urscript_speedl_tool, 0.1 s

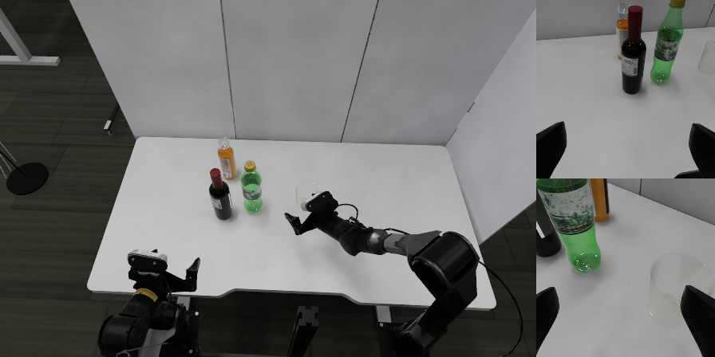R 93 890 507, -54 48 69, 79 0 61, 98. L -224 776 302, 18 52 84, 98 -1 -21, 99. Camera 1024, -1 82 57, 100 1 0

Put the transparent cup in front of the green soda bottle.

speedl(in_tool([-0.072, 0.095, -0.057, -0.23, -0.18, 0.10]), a=5) # right
rq_move(1) # right
speedl(in_tool([0.000, 0.000, 0.000, 0.00, 0.00, 0.00]), a=5) # left
rq_move(0) # left
